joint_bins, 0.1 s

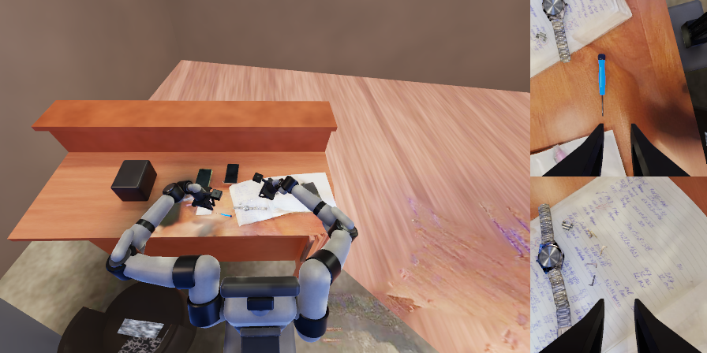R joints -54 32 -50 -93 31 48 -41, 534 -9 61, 18 55 -81, 94 -35 -2, 24. L joints -45 71 -38 -108 12 4 -83, 435 226 100, -11 -41 -91, -97 25 0, 21. Camera -121 0 1042, 62 -2 -79, -2 -100 2

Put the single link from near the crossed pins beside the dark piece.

135 112 134 125 141 152 161 67 128 128 128 128 128 128 128 62
